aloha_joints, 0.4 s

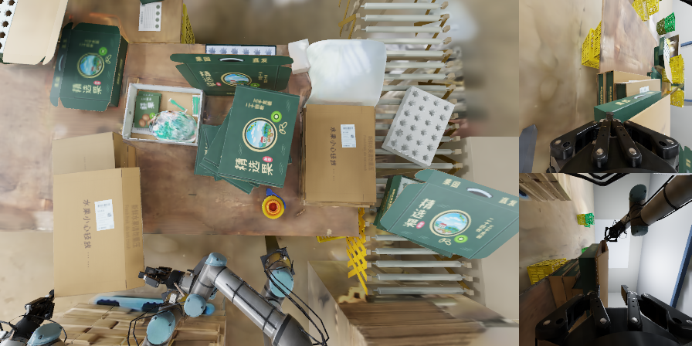R joints 134 -94 122 -29 78 -89, 286 236 324, 56 83 2, -1 -2 100, 48. L joints 138 -99 116 -126 -125 149, 335 647 309, 61 -18 -77, 74 -22 64, 0. Camera 448 -354 1225, 8 -3 -100, -34 -94 0
[2.405, -1.724, 2.019, -2.206, -2.186, 2.597, 0.00, 2.335, -1.635, 2.125, -0.510, 1.355, -1.559, 0.55]

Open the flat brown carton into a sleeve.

[2.383, -1.784, 2.014, -2.157, -2.178, 2.572, 0.00, 2.334, -1.632, 2.121, -0.514, 1.352, -1.558, 0.54]
